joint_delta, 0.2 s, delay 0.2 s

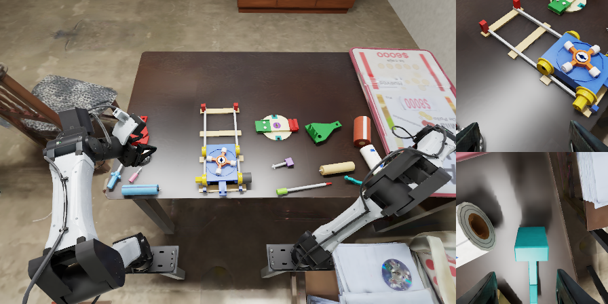R joints -53 121 101 -69 0 52, 246 -579 83, 2 -1 -100, -96 26 -2, 43. L joints 19 69 66 -59 45 53, 289 226 248, 55 -56 -62, -71 -70 0, 64. Camera -98 -2 843, 51 -2 -86, -2 -100 2

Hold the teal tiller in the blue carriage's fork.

R499502495495501501501 L500500500500500500501
